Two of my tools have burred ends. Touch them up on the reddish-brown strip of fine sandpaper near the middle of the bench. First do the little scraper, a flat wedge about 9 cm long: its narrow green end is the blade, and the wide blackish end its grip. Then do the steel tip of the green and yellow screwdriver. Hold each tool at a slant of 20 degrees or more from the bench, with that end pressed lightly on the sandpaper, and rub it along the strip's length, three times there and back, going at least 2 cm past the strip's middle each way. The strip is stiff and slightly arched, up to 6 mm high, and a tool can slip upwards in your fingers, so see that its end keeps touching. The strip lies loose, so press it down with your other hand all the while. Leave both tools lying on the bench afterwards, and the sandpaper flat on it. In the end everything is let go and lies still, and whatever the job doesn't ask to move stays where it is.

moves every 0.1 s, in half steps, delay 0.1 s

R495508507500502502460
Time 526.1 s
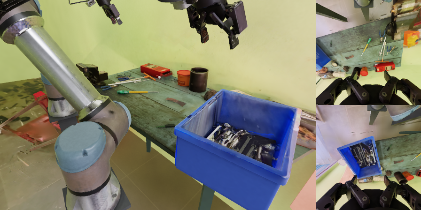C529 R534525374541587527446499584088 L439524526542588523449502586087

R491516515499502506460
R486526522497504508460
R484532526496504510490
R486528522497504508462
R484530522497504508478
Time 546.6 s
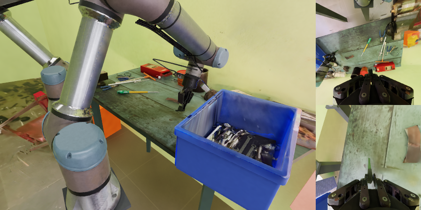C529 R524615447475593474562536570020 L439524526542588523449502586000

R528486576466564462490
R524486575468562462490
R520486574470560461490
R518486572472558461490
R514488571474556459490
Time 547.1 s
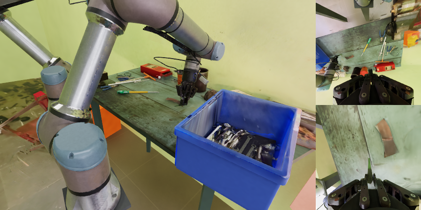C529 R528613459483592465587531539020 L439524526542588523449502586000

R511488567476554460490
R510490564480550462490
R506490560482546463490
R505492556486542465490
R502492549487536467490
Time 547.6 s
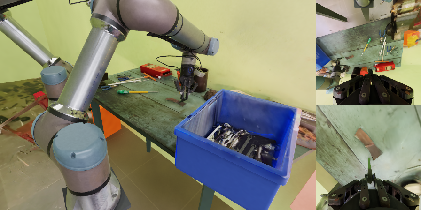C529 R530611468491590458598515511020 L439524526542588523449502586000

R501494543490532472490
R500494536492526476490
R499496528493522481490
R501498520494516487490
R500500514497510491490
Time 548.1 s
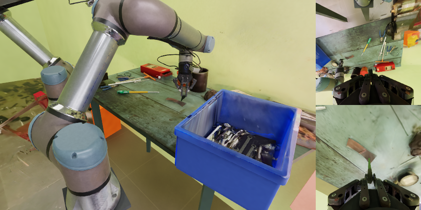C529 R530610474496589455600502496020 L439524526542588523449502586000

R501502508499506496490
R499502504
hold
hold
hold
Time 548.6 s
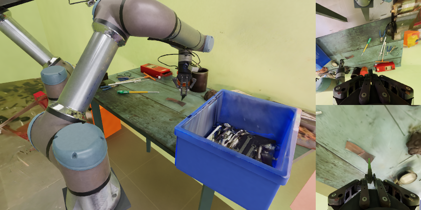C529 R530610475497589455600500493020 L439524526542588523449502586000

L502500500
L510504502498496498500
L524506502497492495500
L540512503493488493500
L556520503489482490500
L574526504486478488500
L590532505482472485500
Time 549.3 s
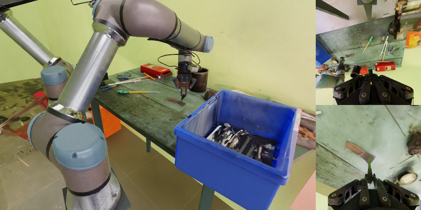C529 R530610475497589454600500493020 L444526526543587523444506583000

L605540503479466482500
L617548503475462480500
L627556503471458477500
L634564500468454474500
L640574499464450474500
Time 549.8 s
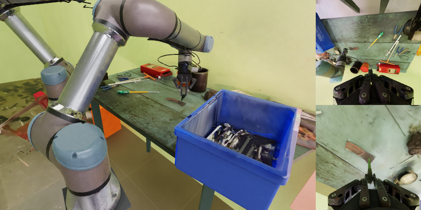C529 R530610475497589454600500493020 L461532527548585521431522569000

L645582496460448471500
L647590494458446471500
L648600490454444470500
L644608488452442470500
L641614483448440469500
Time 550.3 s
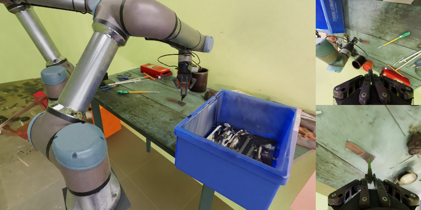C529 R530610475497589454600500493020 L483545526556581518421545540000

L633622480444440468500
L626626474442440470500
L618632471440440470500
L607636467438440471500
L597638466436442471500
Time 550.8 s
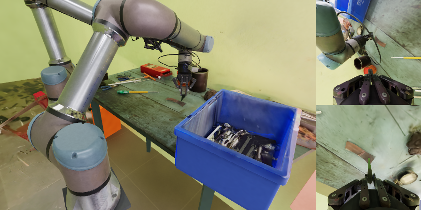C529 R530610475497589454600500493020 L503563523563576514423564499000

L586638462434442471500
L572638459432444472500
L560636457429444474500
L548634455429446474500
L536630453429450476500
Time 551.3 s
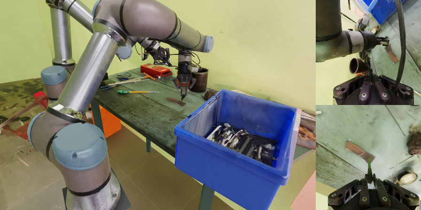C529 R530610475497589454600500493020 L515584518571570508440566454000

L524626451431452478500
L514620452430454480500
L504614452432456483500
L496606453434460483500
L489598456436462485500
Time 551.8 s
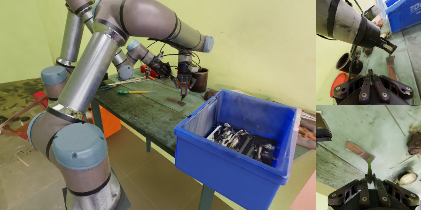C529 R530610475497589454600500493020 L518602511577563503463549421000

L483590457438466486500
L479582458441468486500
L474574461445472489500
L474566463449474489500
L473558467453478492500
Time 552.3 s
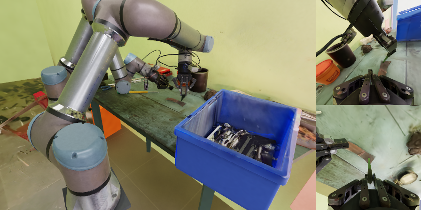C529 R530610475497589454600500493020 L515614505582557498481523405000

L472550471459480493500
L474542473464484494500
L477534478470486495500
L483526483476490496500
L486518488482492497500
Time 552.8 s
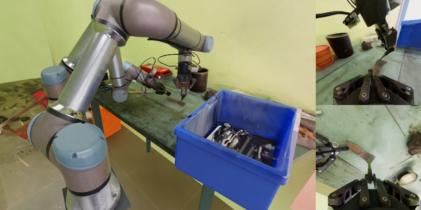C529 R530610475497589454600500493020 L512621501584554495490505401000

L491512492488496498500
L495508495494498501500
L497504495
L498502498
hold
